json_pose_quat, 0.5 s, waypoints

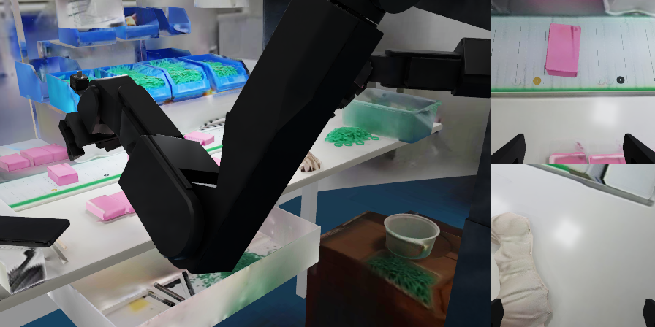R 420 -243 89, 60 24 -76, 36 -93 0, 99. L 537 271 94, 67 -2 -74, -1 -100 1, 68. Camera -278 641 405, 68 -64 -37, -68 -73 1
{"right": {"position": [0.420, -0.243, 0.089], "rotation": [0.065, -0.922, -0.173, -0.340], "gripper": 0.099}, "left": {"position": [0.537, 0.271, 0.094], "rotation": [0.008, 0.933, -0.004, 0.359], "gripper": 0.068}}

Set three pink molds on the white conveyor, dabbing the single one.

{"right": {"position": [0.418, -0.257, 0.094], "rotation": [0.058, -0.920, -0.153, -0.356], "gripper": 0.100}, "left": {"position": [0.523, 0.278, 0.094], "rotation": [-0.001, 0.932, 0.002, 0.362], "gripper": 0.069}}
